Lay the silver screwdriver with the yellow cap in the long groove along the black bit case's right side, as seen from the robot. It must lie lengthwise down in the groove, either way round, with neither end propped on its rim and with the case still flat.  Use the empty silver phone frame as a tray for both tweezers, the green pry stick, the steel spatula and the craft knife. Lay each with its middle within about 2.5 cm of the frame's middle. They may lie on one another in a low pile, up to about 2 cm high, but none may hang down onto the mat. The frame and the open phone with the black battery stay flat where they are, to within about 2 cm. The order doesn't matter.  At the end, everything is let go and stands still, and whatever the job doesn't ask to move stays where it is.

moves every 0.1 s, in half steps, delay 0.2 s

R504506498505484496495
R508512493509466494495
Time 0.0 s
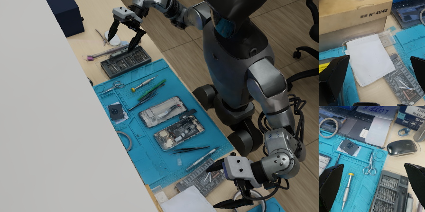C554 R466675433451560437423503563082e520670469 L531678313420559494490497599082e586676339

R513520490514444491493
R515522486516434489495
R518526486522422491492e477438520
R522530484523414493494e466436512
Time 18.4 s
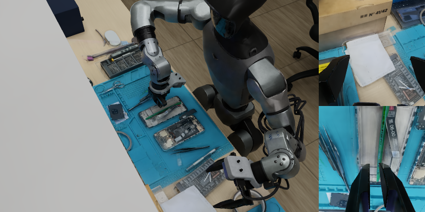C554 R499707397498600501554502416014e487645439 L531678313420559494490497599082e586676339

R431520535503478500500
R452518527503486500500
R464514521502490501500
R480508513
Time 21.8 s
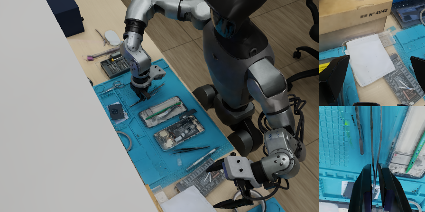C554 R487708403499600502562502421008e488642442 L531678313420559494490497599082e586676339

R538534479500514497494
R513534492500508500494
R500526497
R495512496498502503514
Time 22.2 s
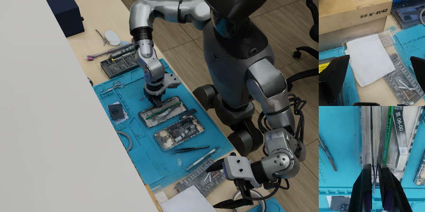C554 R498710397502600502551501414008e487646439 L531678313420559494490497599082e586676339

R497504498
hold
R503500500500498500492
R503500500500498500491
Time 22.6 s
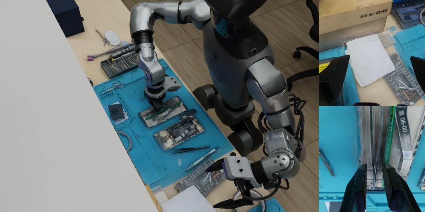C554 R497713397501600502550501414020e487647438 L531678313420559494490497599082e586676339

R501500498500498500494
hold
hold
hold
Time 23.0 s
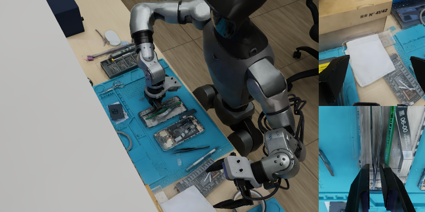C554 R497713397500600502550501414012e487647438 L531678313420559494490497599082e586676339

hold
R500488500
R500476500
R516462479
R533456463
R560470430500512497516
R578486411500524497516
R586498397500536497510
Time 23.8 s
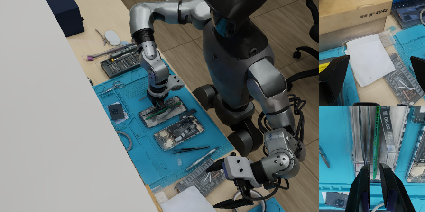C554 R500708393499600501551502414015e487647433 L531678313420559494490497599082e586676339

R580498398500540500500
R568500404502538501500e548504383
R560502410500534503500e557492395
R541514433503532502500
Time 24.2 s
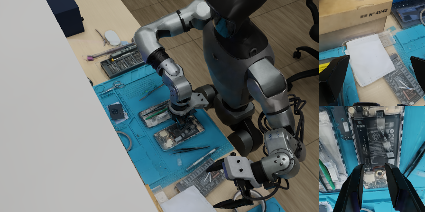C554 R518707374501600500539500408027e492652414 L531678313420559494490497599082e586676339

R535522447503526500500
R519518462502520501500
R513512472500514500500
R502506487500508500500e511488486
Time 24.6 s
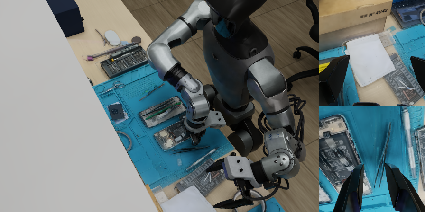C554 R527709362500600501525501403027e501652400 L531678313420559494490497599082e586676339

R499502494e503486492
hold
hold
hold
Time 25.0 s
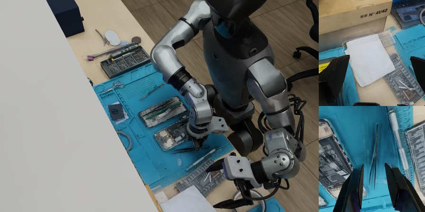C554 R528710360500600501521501402027e504652397 L531678313420559494490497599082e586676339

hold
R503506500500502500492
R506510499499504502492
R506516499499504502495
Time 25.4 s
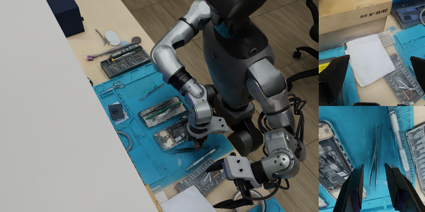C554 R528710360500600501521501402026e504652397 L531678313420559494490497599082e586676339

R503520500
R502518501
R502514501
R500508500e504492495
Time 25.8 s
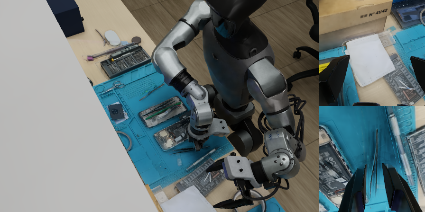C554 R529713360500600501518501402020e505653397 L531678313420559494490497599082e586676339

Re502490494
R502502501501500498481
R503502502501500498481
R503500500500500500492
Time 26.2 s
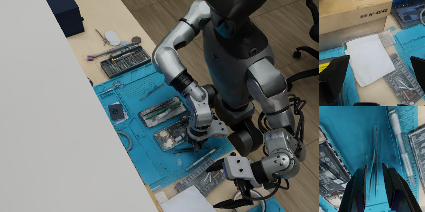C554 R528714360499600500518500402015e505652396 L531678313420559494490497599082e586676339

R503500500500500500494
R502500501500500500494
R502500501500500500494
hold
R502486501
R502472501
R490454520501492498494
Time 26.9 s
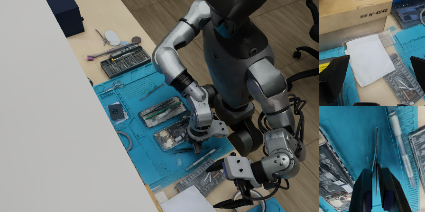C554 R529714360500600500518501402007e505652396 L531678313420559494490497599082e586676339

R477442540501486498494
R456458582501472498494
R451478611500456497494
R445496622500450497494
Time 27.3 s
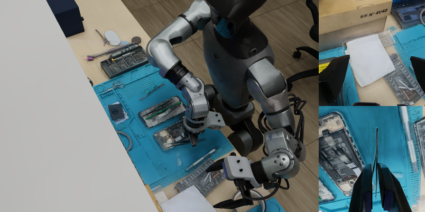C554 R524707364499600501522501402007e499647401 L531678313420559494490497599082e586676339

R456502615500446497494
R462508597501458498494
R465514586501470498494
R483532555501480498494
